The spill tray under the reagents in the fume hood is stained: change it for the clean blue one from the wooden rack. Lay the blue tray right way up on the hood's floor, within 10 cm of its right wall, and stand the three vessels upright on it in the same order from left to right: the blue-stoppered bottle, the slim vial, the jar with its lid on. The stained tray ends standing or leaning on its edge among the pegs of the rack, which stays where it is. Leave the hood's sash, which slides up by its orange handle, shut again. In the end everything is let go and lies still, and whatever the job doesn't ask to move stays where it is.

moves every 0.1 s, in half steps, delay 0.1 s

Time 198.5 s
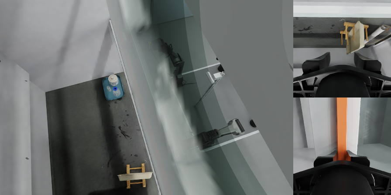C567 R463691406406482470517402506018 L537779272419553474532501405058

hold
hold
L491520476500498500460
L482540454501498498460
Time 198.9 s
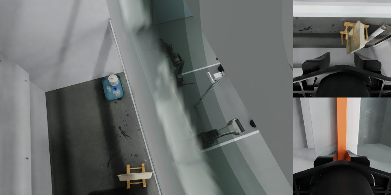C567 R463691406406482470517402506018 L537779272419553474532502405051

L471570431501498496460
L465588418502500494475
L465594412501500496491
L463592411
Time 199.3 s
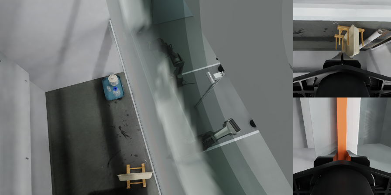C567 R463691406406482470517402506018 L531792258421555473533501406000

L464588414503500499500
L466584414
L465570435504500499500
L462552455
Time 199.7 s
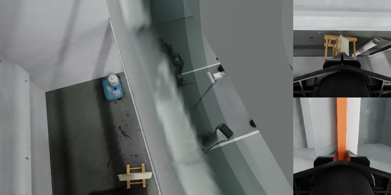C567 R463691406406482470517402506018 L526807244423557473534500406000

L456532481
L454522499502504505500
L450516510504506506500
L446512522504508506500
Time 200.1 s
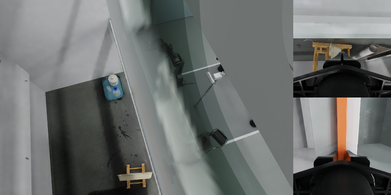C567 R463691406406482470517402506018 L519818235424558470536499407000

L461498527506508506500
L477484530506508506500
L488472530506508508500
L490468530506508508500
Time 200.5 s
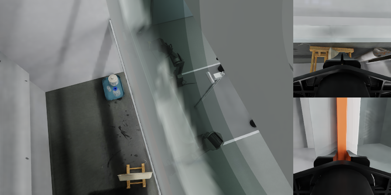C567 R463691406406482470517402506018 L515822235425559469537499407000

L491470533506510508500
L491472533506510506500
L493474532504510506500
L495478526503508503500
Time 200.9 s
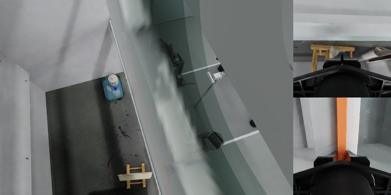C567 R463691406406482470517402506018 L514820237423557472535501406000

L497488516501506503500
L500496506
hold
hold
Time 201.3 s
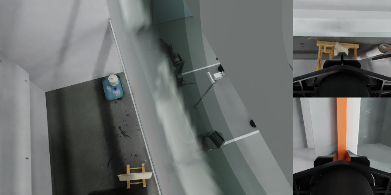C567 R463691406406482470517402506018 L514818239422557474533502406000

hold
hold
L494502498
L486502497
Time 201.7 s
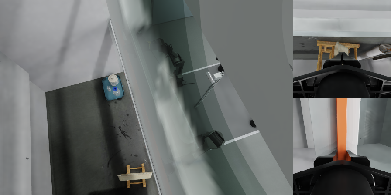C567 R463691406406482470517402506018 L514818239422557474533502405000

L480502497
L475504498
L475508498
L476508496
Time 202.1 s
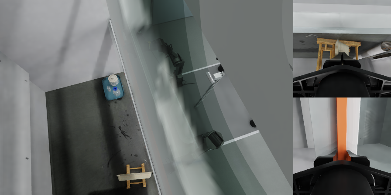C567 R463691406406482470517402506018 L511817239421556474532502405000

L476508496
L474508495
L482506496
L489506496
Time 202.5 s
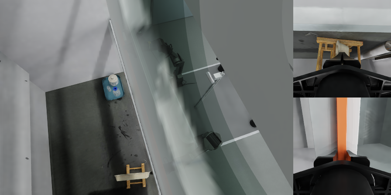C567 R463691406406482470517402506018 L507818239421557475532503405000

L496504494
L496504494
L496502494
L496502494
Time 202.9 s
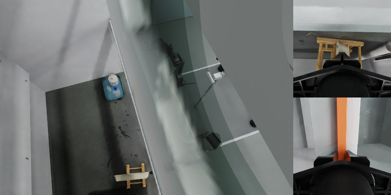C567 R463691406406482470517402506018 L507818239422557475532503405000

L498502495
L500500494
L499500496
hold
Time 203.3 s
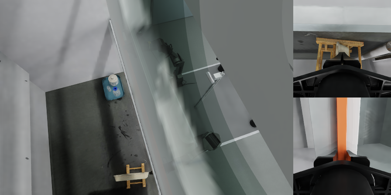C567 R463691406406482470517402506018 L507818239422557474532502405000

hold
hold
hold
L527492501
L551486505
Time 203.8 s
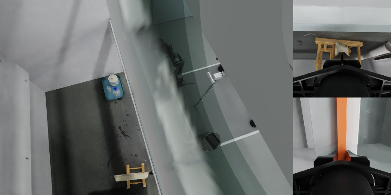C567 R463691406406482470517402506018 L507818239422557474533502406000

L572476512500498500540
L581470517502496501540
L584460537503490503540
L587454553503488503528
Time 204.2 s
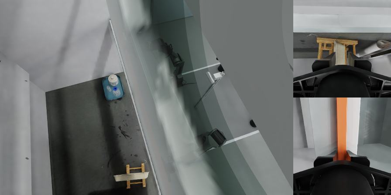C567 R463691406406482470517402506018 L517813240422555471535500406037

L591450561503484503514
L591448563501480504505
L580458555501480503500
L571468546501482503500
